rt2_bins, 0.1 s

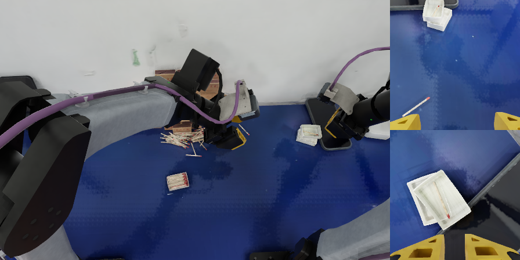R 314 -369 68, 22 24 -95, 76 -65 1, 11. L 294 -129 98, -6 -79 -60, -100 3 7, 48. Camera 30 -2 604, 46 -4 -89, -4 -100 2

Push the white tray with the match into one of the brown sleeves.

0 127 126 129 131 125 122 222 131 118 126 128 128 126 125
